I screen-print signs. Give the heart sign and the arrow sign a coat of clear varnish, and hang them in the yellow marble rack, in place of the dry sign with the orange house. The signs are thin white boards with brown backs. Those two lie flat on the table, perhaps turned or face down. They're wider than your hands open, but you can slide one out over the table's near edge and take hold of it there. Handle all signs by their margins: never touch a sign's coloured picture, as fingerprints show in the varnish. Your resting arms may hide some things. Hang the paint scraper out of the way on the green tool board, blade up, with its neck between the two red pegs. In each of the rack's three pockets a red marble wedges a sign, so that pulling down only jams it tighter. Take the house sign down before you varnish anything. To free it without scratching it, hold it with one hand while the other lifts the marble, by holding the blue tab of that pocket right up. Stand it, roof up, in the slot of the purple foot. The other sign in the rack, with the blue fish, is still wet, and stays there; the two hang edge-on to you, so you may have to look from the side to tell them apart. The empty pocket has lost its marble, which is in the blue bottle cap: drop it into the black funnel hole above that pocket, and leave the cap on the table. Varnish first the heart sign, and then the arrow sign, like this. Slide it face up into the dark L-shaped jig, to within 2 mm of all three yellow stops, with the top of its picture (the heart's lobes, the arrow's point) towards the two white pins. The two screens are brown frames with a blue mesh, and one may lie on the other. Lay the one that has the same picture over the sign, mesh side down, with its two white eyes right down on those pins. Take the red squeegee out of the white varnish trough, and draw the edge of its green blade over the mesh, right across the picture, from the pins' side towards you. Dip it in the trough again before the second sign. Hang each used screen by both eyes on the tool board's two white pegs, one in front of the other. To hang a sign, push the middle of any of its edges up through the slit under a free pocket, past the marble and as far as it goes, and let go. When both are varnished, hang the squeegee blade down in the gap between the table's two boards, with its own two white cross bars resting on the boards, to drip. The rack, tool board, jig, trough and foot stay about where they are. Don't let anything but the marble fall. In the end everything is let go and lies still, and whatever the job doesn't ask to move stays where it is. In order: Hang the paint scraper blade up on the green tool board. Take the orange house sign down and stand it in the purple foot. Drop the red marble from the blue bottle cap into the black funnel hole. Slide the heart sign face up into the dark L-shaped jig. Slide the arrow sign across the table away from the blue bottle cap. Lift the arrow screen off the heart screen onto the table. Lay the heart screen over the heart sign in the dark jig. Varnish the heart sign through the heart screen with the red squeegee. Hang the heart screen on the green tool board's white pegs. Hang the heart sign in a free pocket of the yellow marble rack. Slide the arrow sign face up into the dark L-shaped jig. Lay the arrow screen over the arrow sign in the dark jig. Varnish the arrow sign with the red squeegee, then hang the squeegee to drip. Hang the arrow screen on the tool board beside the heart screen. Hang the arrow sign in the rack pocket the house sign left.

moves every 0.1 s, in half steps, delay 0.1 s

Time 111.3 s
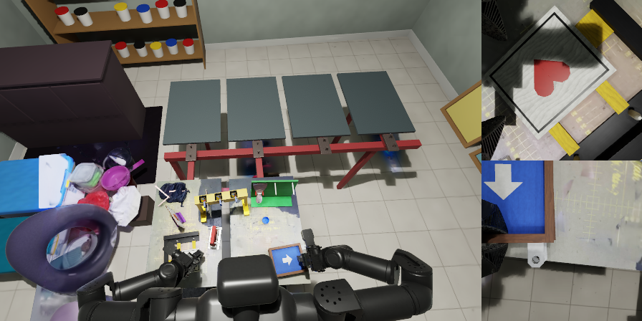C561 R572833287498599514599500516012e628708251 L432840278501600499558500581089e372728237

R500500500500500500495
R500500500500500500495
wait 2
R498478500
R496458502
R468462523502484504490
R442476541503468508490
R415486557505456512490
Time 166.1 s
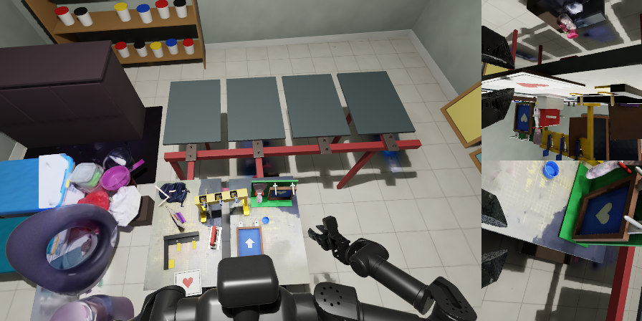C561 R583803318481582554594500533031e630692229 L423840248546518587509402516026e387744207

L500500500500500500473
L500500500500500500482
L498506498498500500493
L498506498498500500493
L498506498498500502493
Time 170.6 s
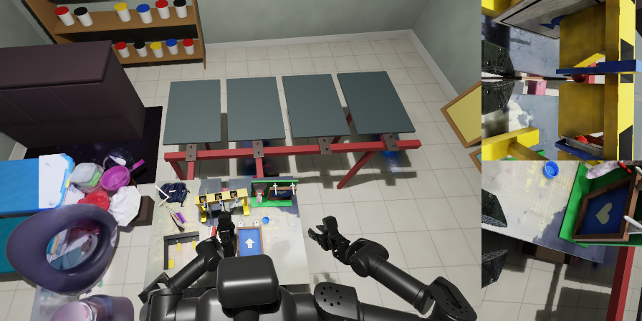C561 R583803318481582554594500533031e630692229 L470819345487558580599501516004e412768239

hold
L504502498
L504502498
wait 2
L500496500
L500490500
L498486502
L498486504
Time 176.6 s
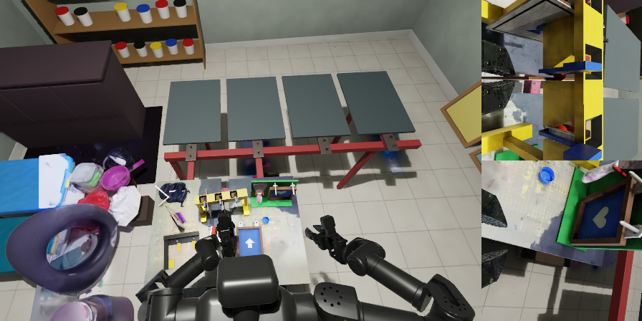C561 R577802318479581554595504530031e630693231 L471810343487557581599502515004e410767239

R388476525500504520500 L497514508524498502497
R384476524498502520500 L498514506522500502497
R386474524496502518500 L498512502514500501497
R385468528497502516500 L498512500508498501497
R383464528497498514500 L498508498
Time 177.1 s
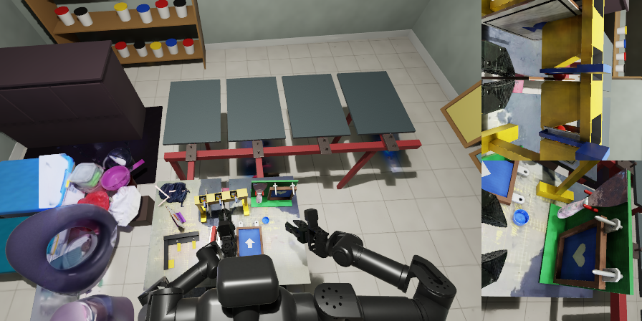C561 R551796324469579554595520525031e629701245 L471812346486542590599500515004e412768235

R383464526495496512500 L498508496
R385462528493496507500 L498506496
R387460531494494505500 L498506496
R385456530494492505500 L500506496
R387456529490492505500 L500506496
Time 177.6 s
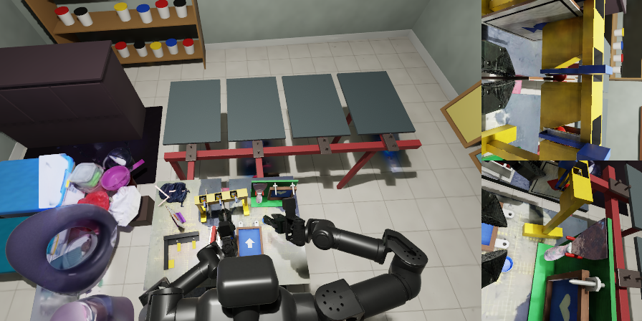C561 R524789330463580547593529524031e622709267 L470812346485541590599500516004e412769235

R387454529490490503500 L498506496
R389454531490490501500 L498506496
R387456529488492499500 L500506496
R387458529488494497500 L500506496
R385460528489496491500 L498506496
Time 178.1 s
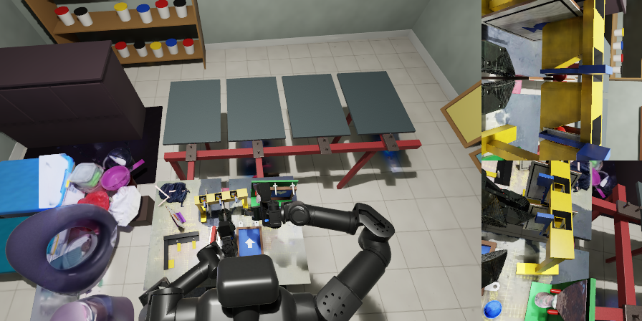C561 R498780336460585534591532525031e604711291 L470812346485541590599500516004e412769235

R385462528487498487500 L498506496
R387466527487500485500 L498506496
R393472529490502481500 L500506496
R424500522495500488500 L500506496
R454524516 L500506496
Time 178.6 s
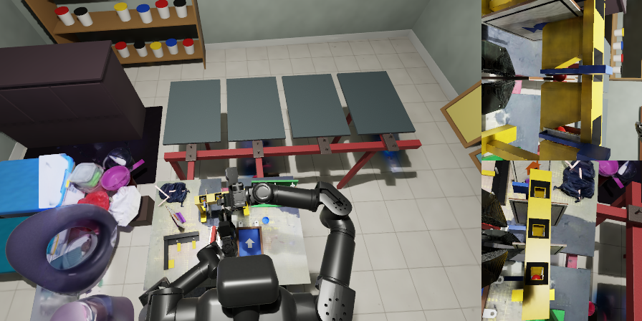C561 R470773343473593524595523521031e574708309 L470812346485541590599500516004e412769235

R483542511 L500506496
R489540507 L500504496
R494530503 L500504496
R496522504
R498512502
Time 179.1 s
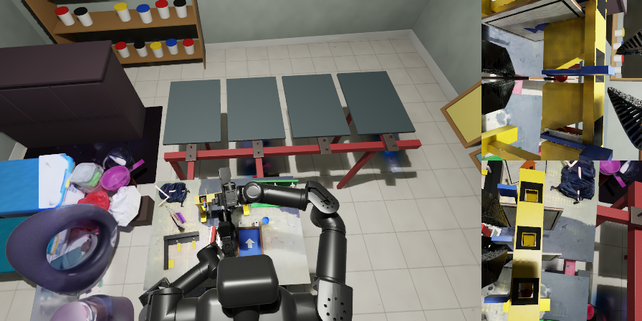C561 R468781345473593524595522521031e567709310 L470812346485541590599500516004e412769235

R500506500
hold
hold
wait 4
R500504498500500500469
R502510498500500498469
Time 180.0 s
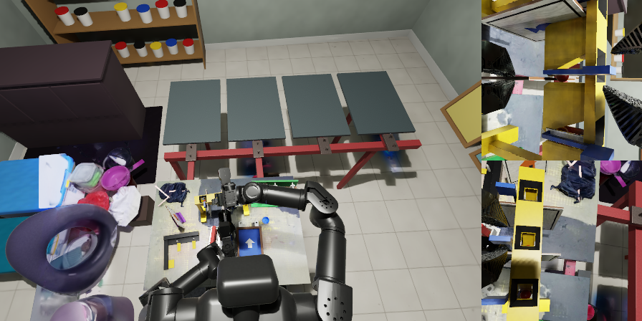C561 R468782345473593524595522521027e567710310 L470813346485541590599500516004e412769235

R502508498500500500478
R500504498500500500491
R500504498500500500491
R500504498500500500491
R500502498
R500498498
R500496498
R500494498
R500492498
R500490498
R500488498
R500486500
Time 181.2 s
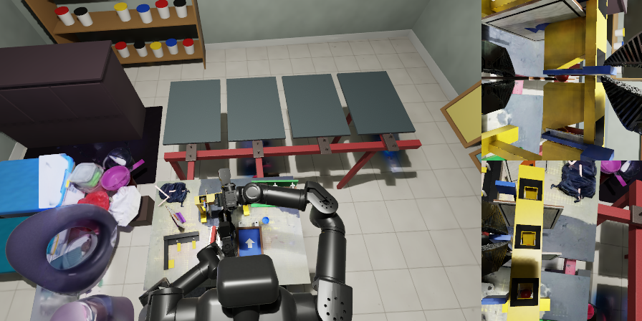C561 R468782345474594524595521521010e567710310 L470813346485541590599500516004e412769235

R498484502
R498482502
R496482504
R496482506
R496482506
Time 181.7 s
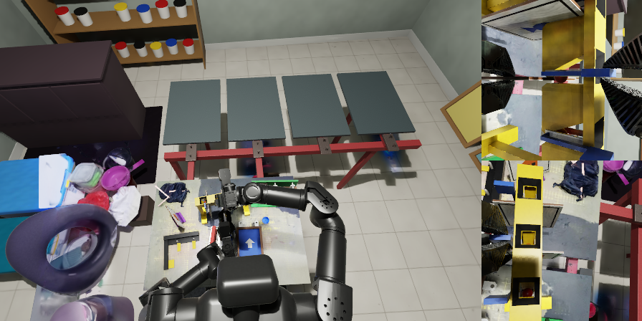C561 R468782344475594523596520521010e567710310 L470813346485541590599500516004e412769235

R496486506
R496488506
R496490506
R496490506
R496490506
R496490506
R496496504 L502500494
R498500504 L507500491500496500497
R498504502 L507494491
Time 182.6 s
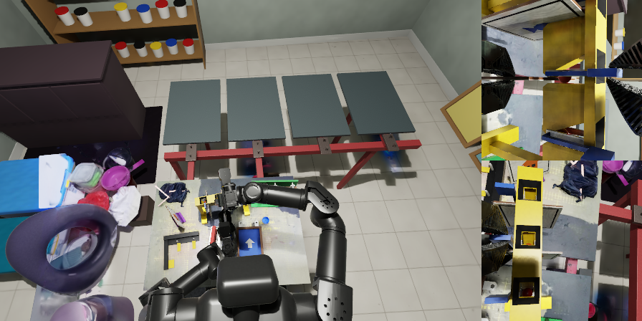C561 R468781344474594523595521522010e567709310 L470813345485541590599500517004e412769235

R498506502 L508490495500496500497
R498508500 L504484496
R498506500 L506480499
L504478502
L500476502
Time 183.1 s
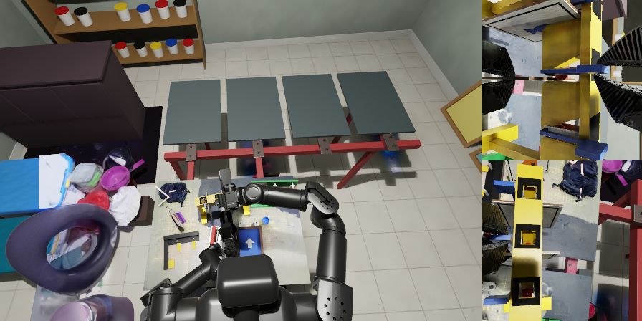C561 R468782344474594524595521521010e567710310 L472811343483542589598501519004e414769234

L499468506
L499462506
L499466506
L499474506
L500484504
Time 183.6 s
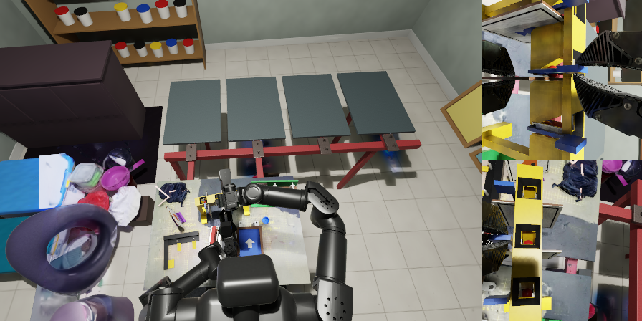C561 R468782344474594524595521521010e567710310 L472805343483542589598501519004e412769235

L500490504
L500494504
L500494504
L500494504
L500494504
L500496504
L500496502
L500496502
L500496502
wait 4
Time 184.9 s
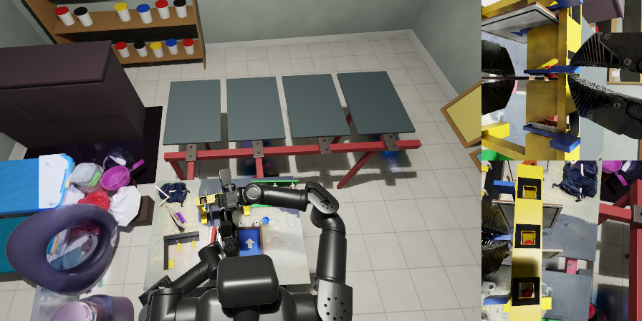C561 R468782344474594524595521521010e567710310 L472803344483541589598500519004e412768236

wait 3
L500498500
L500494500
L500490500
L502488500
L502490500
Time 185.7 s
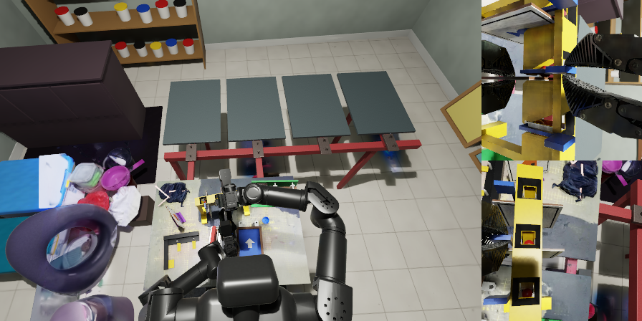C561 R468782344474594524595521521010e567710310 L472802344482541589598500519004e412768236

L502492500
L502492500
L502492500e507504489
L502492500e509504487
L502492498
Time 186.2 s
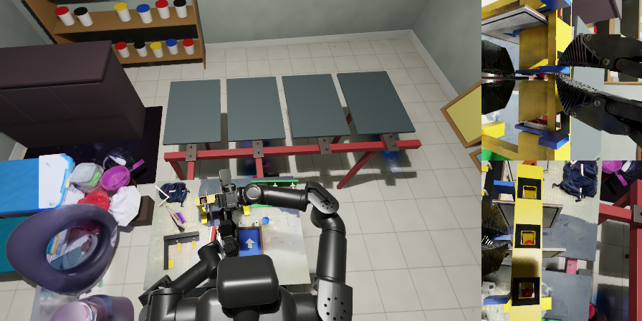C561 R468782344474594524595521521010e567710310 L471800344482541589598501519004e412769236

L502490500
L502488500
L500500500500500500497
hold
hold
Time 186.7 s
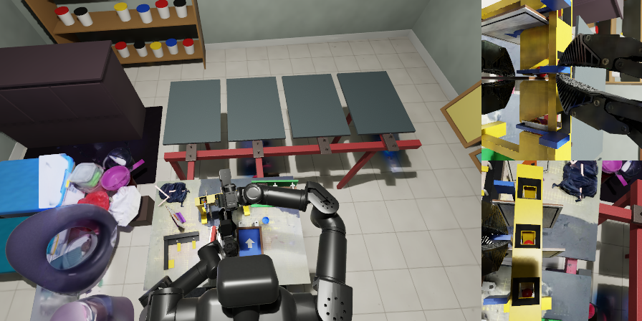C561 R468782344474594524595521521010e567710310 L472800344482542589598501519004e413769235

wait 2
R500502500500500500521 L500498500500500500527
R498502500500500500521 L500498500500500500527
R500502500498500500518 L500500500500500500522
R500502500498500500508 L500502498500500500509
hold
L500504498
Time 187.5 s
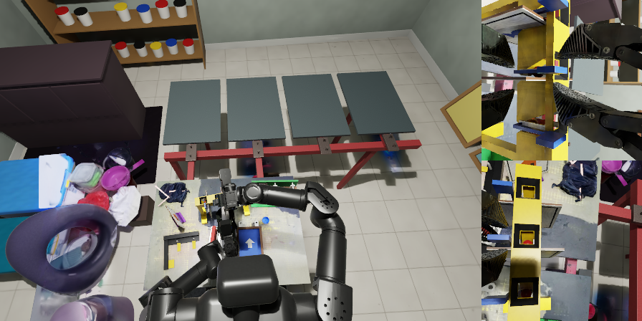C561 R468783344474594523595521521029e568710310 L471799344482541589598501519029e413769234

L500506498
L500506496
L500506496
L500506496
R506478495 L504506474
R511456491 L508506453
R533452491504500500500 L514512435494504496500
R555462489506500499500 L514514429493506493500
R588488483508500497500 L509530414486516479500
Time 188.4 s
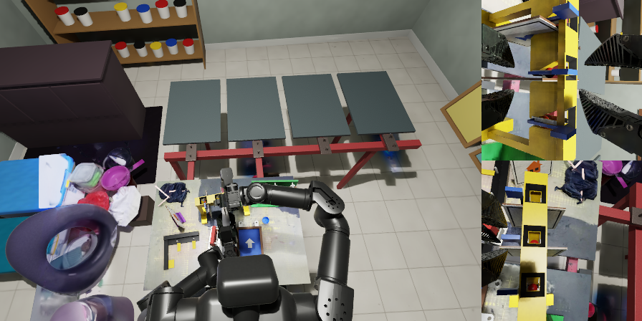C561 R472776342474594524595521522029e573708309 L473799335484542589598499518030e409767229

R606502481510500497500 L508544402479524466500e417446433
R620514478510500497500 L497552391473528464500
R621516474510500497500e609490443 L499552388471530459500
R621516472508500497500e604486435 L500548386471530463500
R622514476510500495500 L500548384471530467500
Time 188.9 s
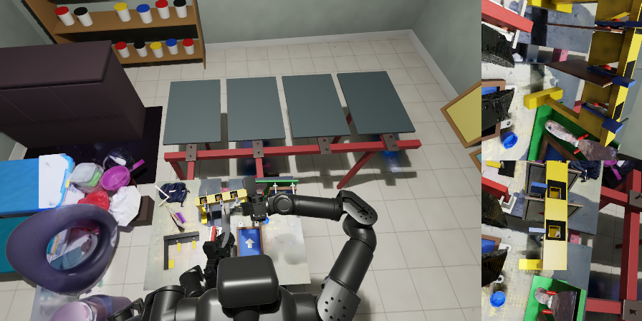C561 R498776336475592532595517526029e596706298 L477809311522558579595468497030e390752217

R622514478510500495500 L500546384471526467500
R621516472508500497500 L494546383468522469500
R621516472508500497500 L492548381468518471500
R623514472510500495500 L490546383468516473500
R623514472510502495500 L492550379468514471500e479460514
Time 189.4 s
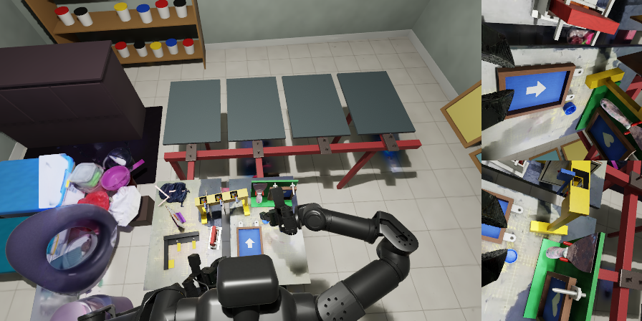C561 R526779330477589540595511530029e618703276 L478819282556562555578438490030e376733217

R621516472508502497500 L492550383471512467500
R621516472508502497500 L496556385471512465500
R623514472508502495500 L501558390471512461500
R623514470508502495500 L515564397475514458500
R623514470508502495500 L524568412480516454500
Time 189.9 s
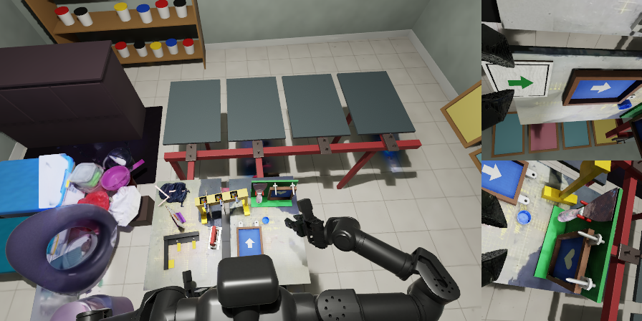C561 R555782324478585548594506533029e629698245 L480830254582548532550413501030e375731217

R615514470508502495500 L528558448485512465500
R607512471508502497500 L530546480490508477500
R580510475 L531524509497504488500
R562508483502504498500 L530514525
R539506491 L522504524
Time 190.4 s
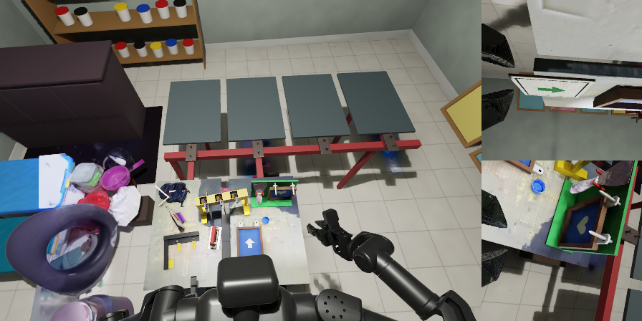C561 R578784318480582553594501534029e628693220 L487839245594529521528404506030e385746215

R527506492502502498500 L517502515
R512504495 L507502507
R504502496 L504500502
hold
hold
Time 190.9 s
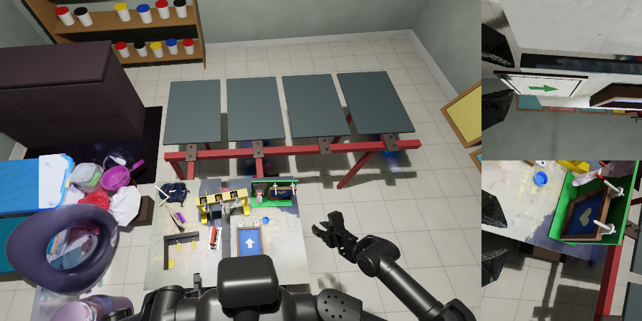C561 R583785318481582555594500533029e627692216 L490840248594529521528404505030e387748216

L500502500498500500470
L500502500498500500470
L500502500500500500479
L498506500498500502491
L496506500498500502491
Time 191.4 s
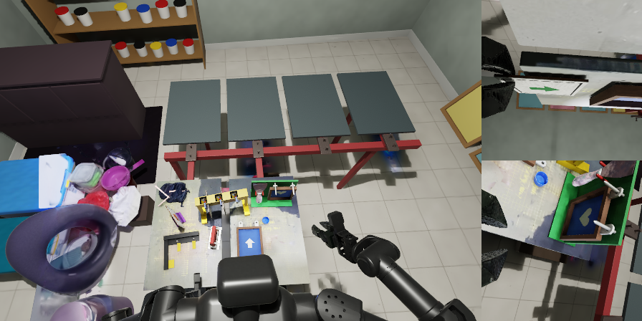C561 R583785317481582555594500533029e627692216 L490839248594528520527404505010e387748216

L496506500500500502491
L496506500
L496506500
L496484500
L496462500
L496444500
L496442498498500502494
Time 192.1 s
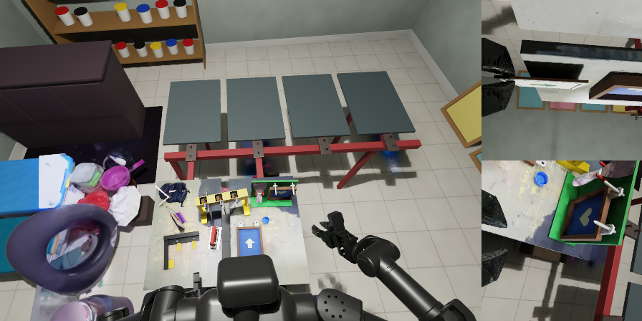C561 R583785317481582555594500533029e627692216 L490834248594528520528404505006e384745216

L472452496496498500500
L454456498
L420480497500496498500
L398492499500494498497
L382508494498494502497
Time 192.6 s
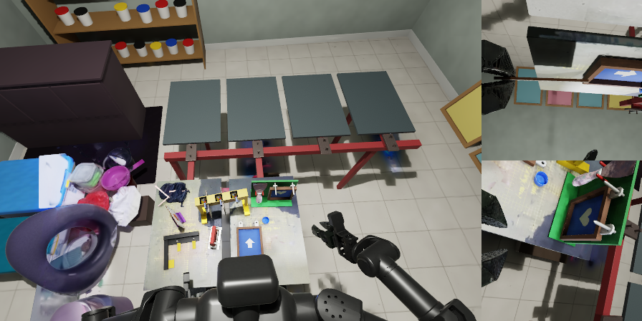C561 R583785317481582555594500533029e627692216 L478824248594527523526404507004e376733218

L380508496
L380508496500496500497
L382508500
L384508498500496502497
L384506500500494500497
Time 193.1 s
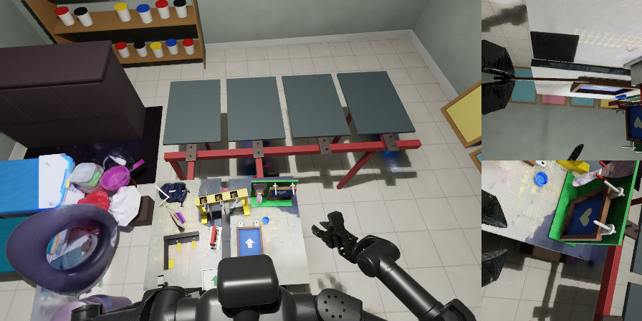C561 R583785317481582555594500533029e627692216 L449825248593526526525403508004e372725221

L404510498
L424516500
L457524504
L480534504
L496528504
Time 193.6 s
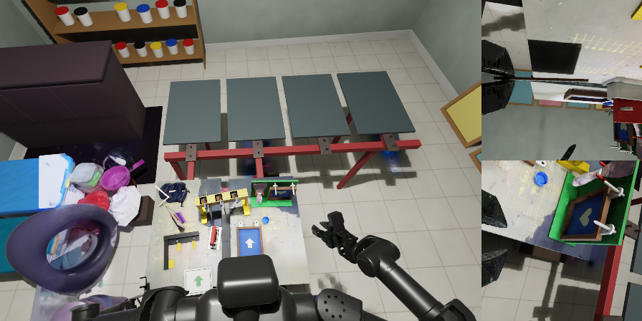C561 R583785317481582555594500533029e627692216 L429829247592526528525404509004e372727221

L499518506
L500510504
L500506502
hold
hold
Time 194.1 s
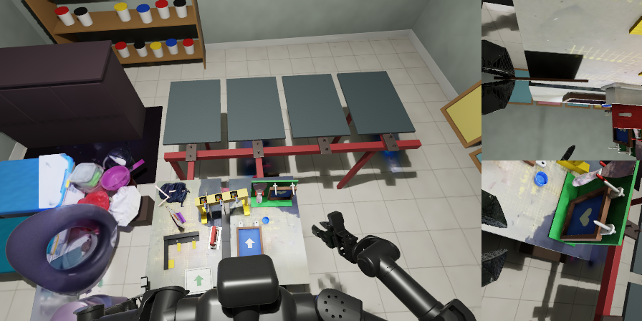C561 R583785317481582555594500533029e627692216 L429832248592525528524403508004e375732220

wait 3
L498522500500498500527
L498540500500498500527
L495536490500498498521
L485526485502500498508
L476514472
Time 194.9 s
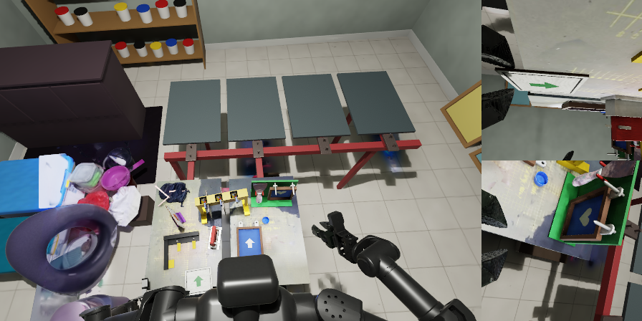C561 R583785317481582555594500533029e627692216 L428839246592526529524403509028e378737219

L472504470
L478498474
L488498479
L497496490
L501496492
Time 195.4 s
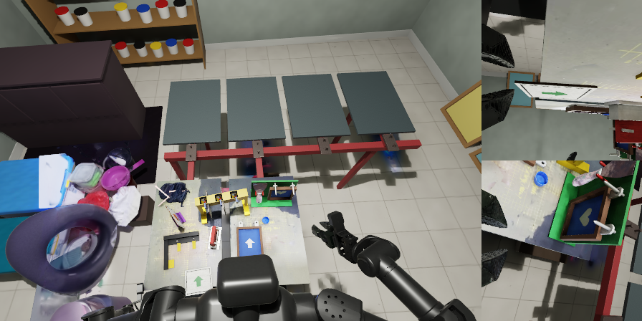C561 R583785317481582555594500533029e627692216 L423841242592526529525403508029e380740218

L502496496
L502496496
L502496496
L504496498
L504496498
L502498498
L502498498
L502496498
L502496500
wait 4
L512498503493496511540
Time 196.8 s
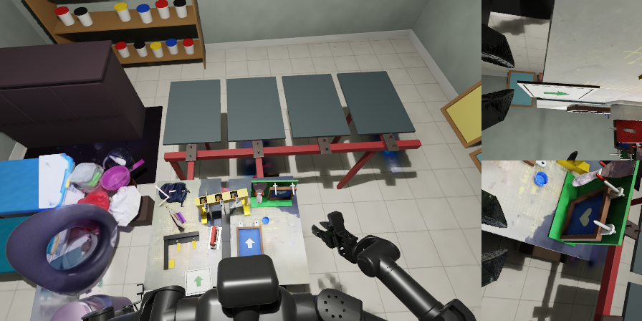C561 R583785317481582555594500533029e627692216 L423840241592526529524403508029e379739218

L524500506488494521540
L540492503479492530540
L554492507475488540533
L556484503470486542521
L554484501468484541512
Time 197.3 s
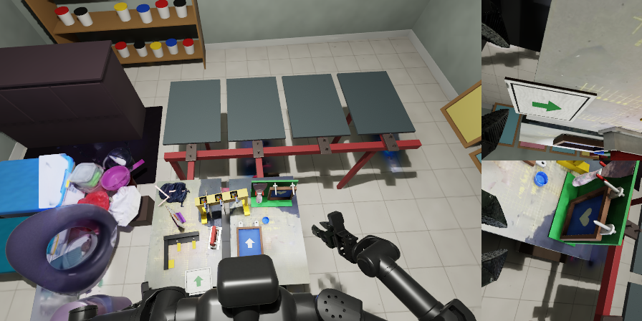C561 R583785317481582555594500533029e627692216 L429843244577556531550418527081e371722221

L546484502470482542500
L544484504471478540500
L542486504471476540500
L541488510471476540500
L549486518471478540500
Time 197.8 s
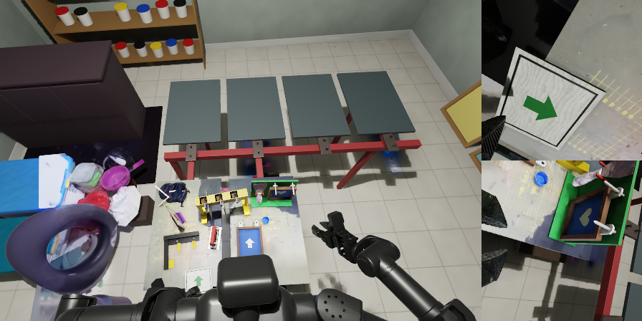C561 R583785317481582555594500533029e627692216 L437842245539590521570456557089e368711227

L555484533477480536500
L543484532488486521500
L545488532488486519500
L539494531481486533500
L551504538490488519500
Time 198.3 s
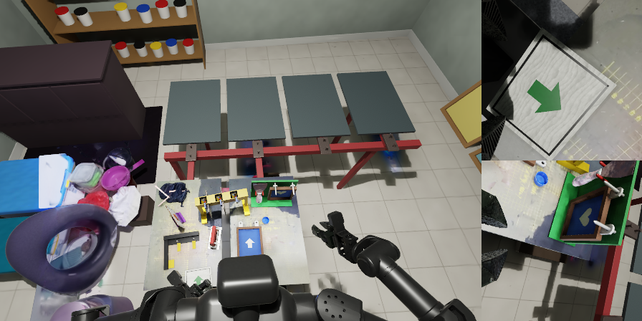C561 R583785317481582555594500533029e627692216 L444840248506600503569494572089e373727218

L534524527495494508500e542570502
L507528509e519532512
L505518508
L500510504
L502504502
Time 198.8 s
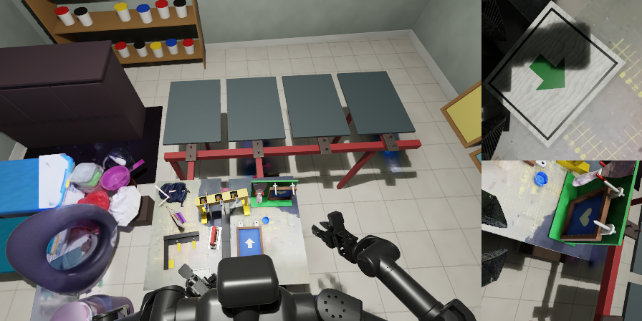C561 R583785317481582555594500533029e627692216 L450844252500600499566501575089e382743216

hold
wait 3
L498506502
L494510503
L494510503
L491504509
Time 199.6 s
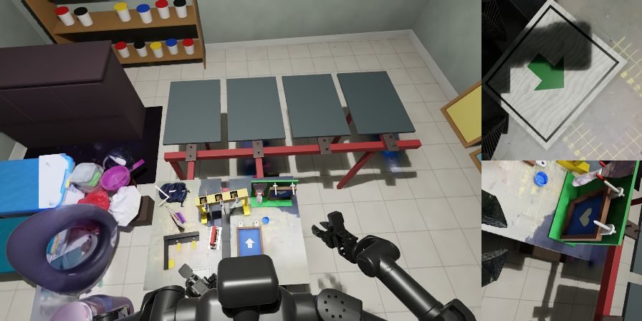C561 R583785317481582555594500533029e627692216 L449845252500600499566501575089e382743216

L489500513
L487500513
L489500513
L489500515
L491500515
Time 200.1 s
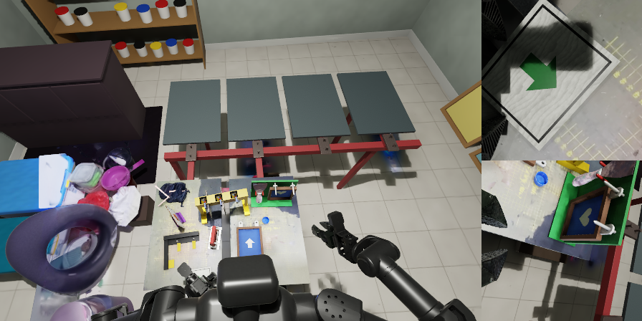C561 R583785317481582555594500533029e627692216 L448846254500600498566501575089e381742217

L489500515
L489500515
L489500517
L491500515
L489500515
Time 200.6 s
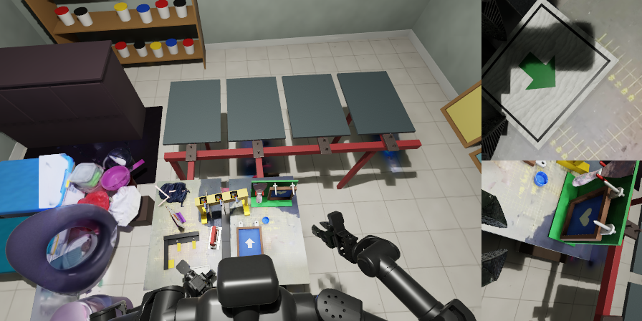C561 R583785317481582555594500533029e627692216 L446846256500600498566501575089e381741219

L489500515
L489500517
L489500517
L489500515
L487500515
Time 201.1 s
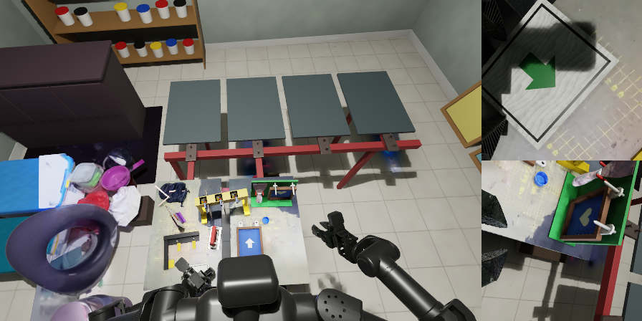C561 R583785317481582555594500533029e627692216 L444846259500600499566501575090e380741220

L489500515
L489500517502502500500
L489500515
L487498515
L489498515
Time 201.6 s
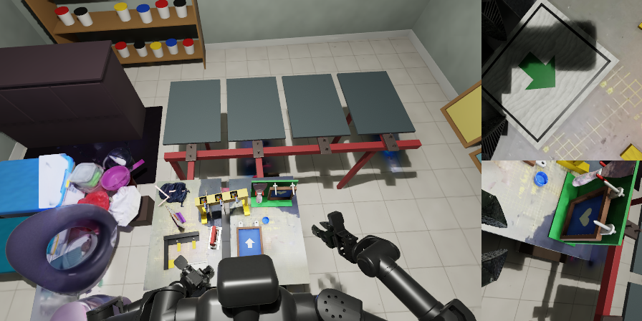C561 R583785317481582555594500533029e627692216 L443846261500600499567501574090e379740221

L489500517
L489500517
L489500515
L489500515
L489500515
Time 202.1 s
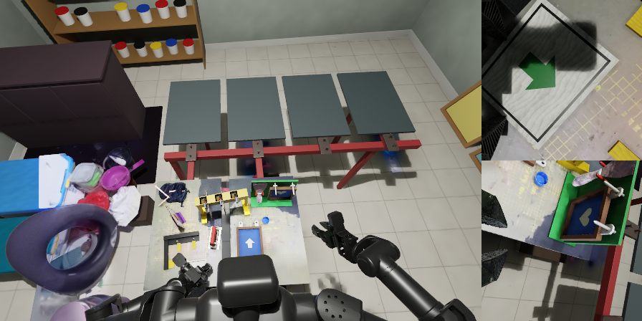C561 R583785317481582555594500533029e627692216 L441846264500600499567501574090e378739222

L489498515
L489498515
L489500517
L489500517
L489500515
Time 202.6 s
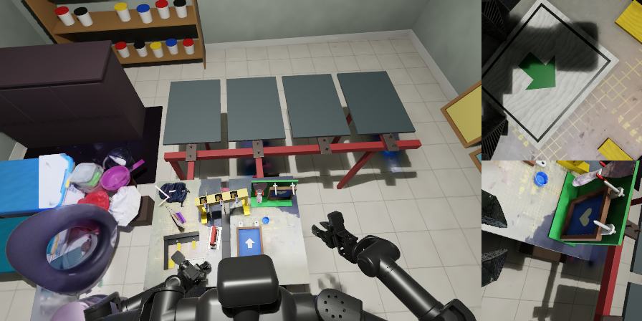C561 R583785317481582555594500533029e627692216 L439846267500600499567501574090e378738224

L489500515
L491498515
L489498517
L489500515
L489500515
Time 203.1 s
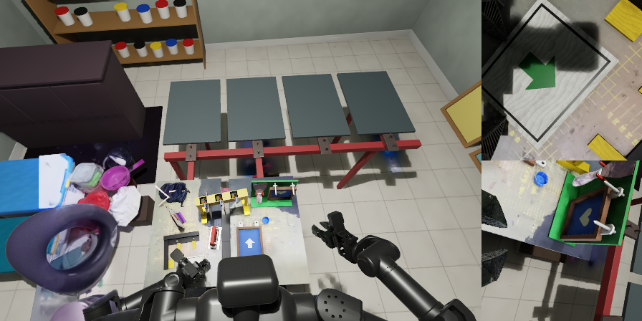C561 R583785317481582555594500533029e627692216 L437846269500600499567501574090e377738225

L489500515
L489500517
L489498515
L487498515
L489500515
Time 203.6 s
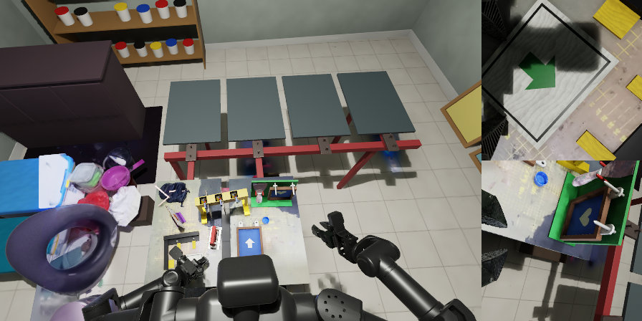C561 R583785317481582555594500533029e627692216 L436846271500600499567501574090e377737226

L489500517
L491500515
L489500515
L491498511
L491498507
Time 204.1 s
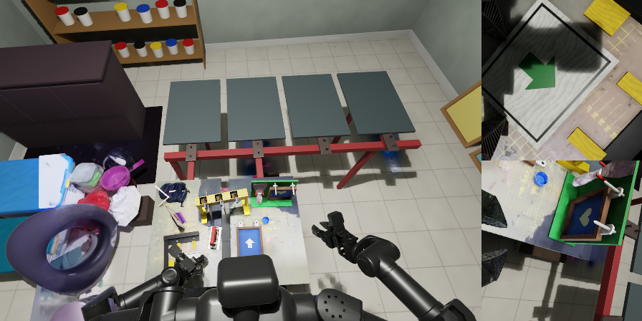C561 R583785317481582555594500533029e627692216 L434846274501600499567501574090e377737227

L496500504
L498500504
L498500504
L498500504
L498500504
L498500504
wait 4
L496498504
L491498507
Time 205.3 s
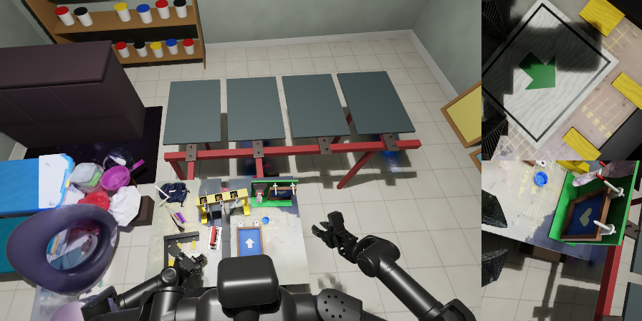C561 R583785317481582555594500533029e627692216 L433846274500600499567501575090e376736227

L491500507500498500500
L491500507
L489500509500498500500
L491498507
L494498505
